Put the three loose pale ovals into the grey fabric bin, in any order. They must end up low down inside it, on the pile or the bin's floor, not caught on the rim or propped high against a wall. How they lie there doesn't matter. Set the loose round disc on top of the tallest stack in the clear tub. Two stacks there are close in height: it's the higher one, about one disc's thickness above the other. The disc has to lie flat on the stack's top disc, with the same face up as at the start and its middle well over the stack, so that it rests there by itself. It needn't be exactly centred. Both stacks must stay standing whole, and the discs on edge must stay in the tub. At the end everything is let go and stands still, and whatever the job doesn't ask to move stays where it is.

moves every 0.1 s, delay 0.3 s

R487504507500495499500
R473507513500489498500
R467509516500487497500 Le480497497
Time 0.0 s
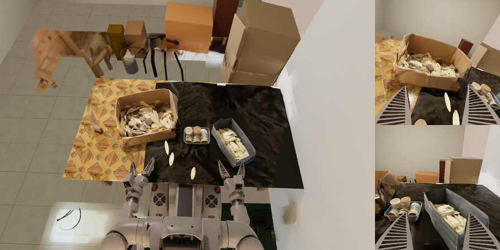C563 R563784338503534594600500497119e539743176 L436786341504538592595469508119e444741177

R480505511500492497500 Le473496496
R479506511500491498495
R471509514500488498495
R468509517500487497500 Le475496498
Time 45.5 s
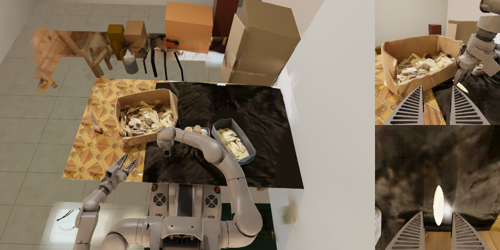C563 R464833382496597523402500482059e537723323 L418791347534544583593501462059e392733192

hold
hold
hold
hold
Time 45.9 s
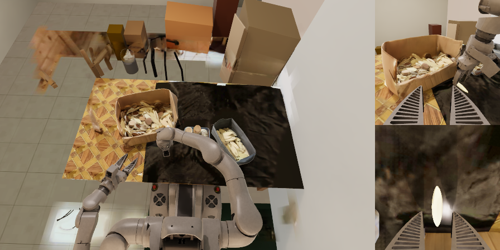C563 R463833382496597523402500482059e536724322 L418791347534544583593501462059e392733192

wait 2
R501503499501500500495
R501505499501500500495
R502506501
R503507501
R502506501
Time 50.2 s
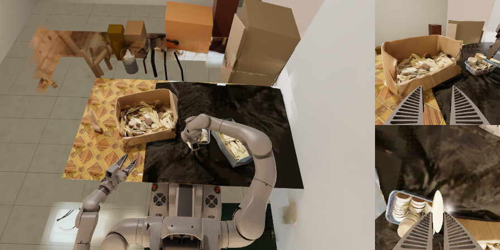C563 R503803379494598520405500470021e579701323 L418791347534544583593501462059e392733192

R523495500500498500500
R531494499499497500500
R538492499499497500500
R525494500e516505491
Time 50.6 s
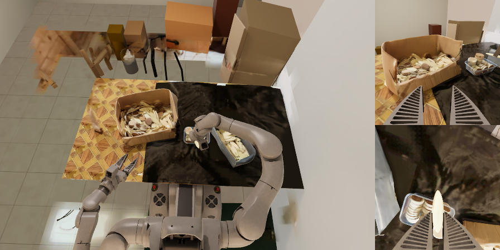C563 R515801378494598520405500467021e587700319 L418791347534544583593501462059e392733192

R525495500500498500500e515507491
R532497498
R536495497499498499500
R523495499
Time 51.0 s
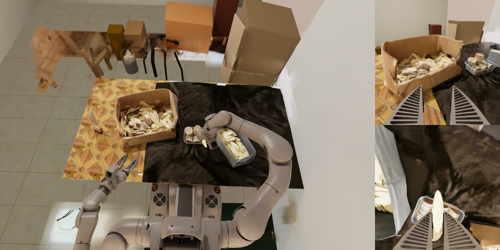C563 R527798378493598519407500464021e594699314 L418791347534544583593501462059e392733192

R523494501500498500500
R531493502500497500500
R537493501500497500500
R524495500
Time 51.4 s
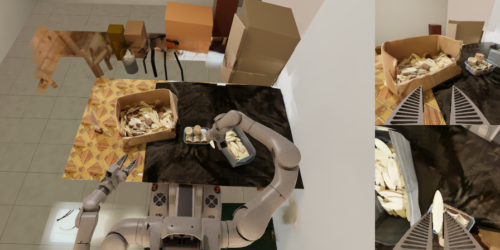C563 R538798377493598517407500462021e600701310 L418791347534544583593501462059e392733192

R525496499
R531496501500498500500
R537497500499497500500
R525500497
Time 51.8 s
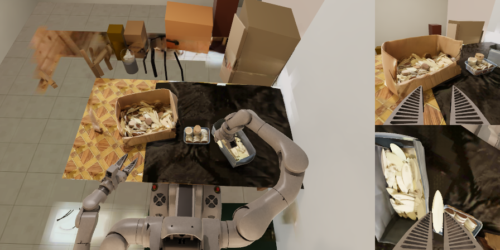C563 R550796376493598517409500459021e605701305 L418791347534544583593501462059e392733192

R525501496
R531500499499498499500e509496489
R537502497499498499500e510495488
R523495501
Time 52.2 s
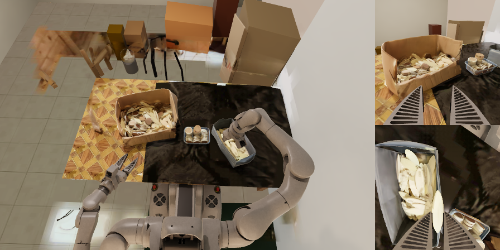C563 R562794376492598516410500457021e609703301 L418791347534544583593501462059e392733192

R520507499500499500500
R525519499499498500500
R525524496499498500500e507503489
R514530497e505502492
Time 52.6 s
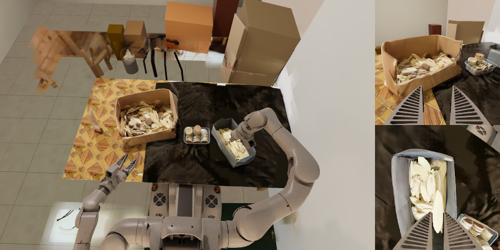C563 R574795376492598516411500455021e612702297 L418791347534544583593501462059e392733192

R503527506
R500530504
R501525499
R501522500
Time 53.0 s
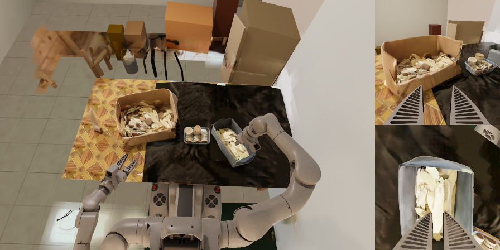C563 R582806375493599515412500453021e614705294 L418791347534544583593501462059e392733192

R501521501
R500520500
R500516500
R500513500e498499502
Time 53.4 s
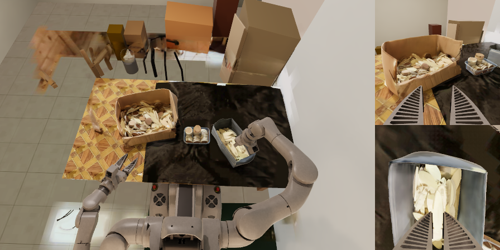C563 R582816375492599515412500453021e614708294 L418791347534544583593501462059e392733192

R500511500e498497502
R497502506
R498502505
R499505502
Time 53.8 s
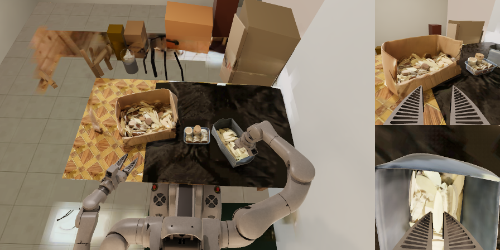C563 R583823373493599514412500453021e614710294 L418791347534544583593501462059e392733192

R499507501
R500507501
R501505501
R500503501500500500514
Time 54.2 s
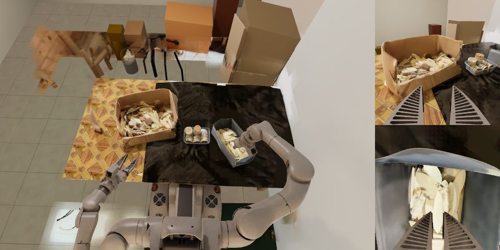C563 R583824375492599515412500453021e614709294 L418791347534544583593501462059e392733192

R500502501500500500513
R499501500500499500508
hold
hold
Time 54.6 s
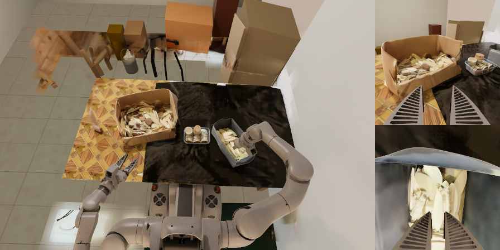C563 R583825375492599515411500453029e614710294 L418791347534544583593501462059e392733192

hold
hold
hold
hold
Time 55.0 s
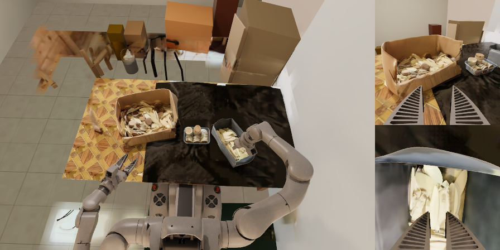C563 R583825375492599515412500453032e614709294 L418791347534544583593501462059e392733192

hold
R500480500
R500459500
R501447502
R500445503
R500445502
R501444502
R501465502
